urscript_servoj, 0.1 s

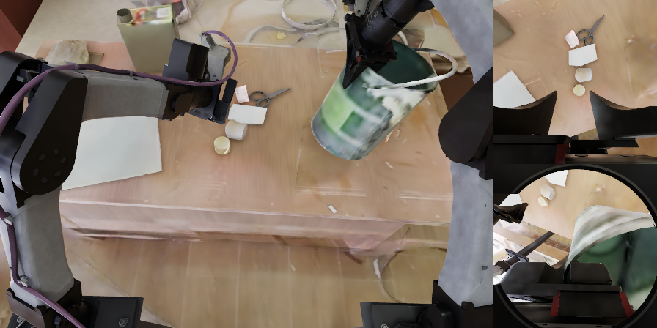R joints 10 132 136 -83 -18 3, 432 -183 293, 13 33 -94, 17 -94 -30, 6. L joints -24 120 74 2 0 0, 473 102 154, 66 -29 -70, -40 -92 0, 70. Camera -28 3 759, 49 2 -87, 2 -100 -1
servoj([0.1715, 2.3018, 2.3758, -1.4501, -0.3061, 0.0441]) # right
rq_move(238) # right
servoj([-0.4133, 2.1022, 1.2947, 0.0362, -0.0030, 0.0007]) # left
rq_move(51) # left

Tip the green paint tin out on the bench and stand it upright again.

servoj([0.1721, 2.3033, 2.3751, -1.4439, -0.3041, 0.0439]) # right
rq_move(255) # right
servoj([-0.4142, 2.1044, 1.2949, 0.0366, 0.0061, -0.0020]) # left
rq_move(49) # left
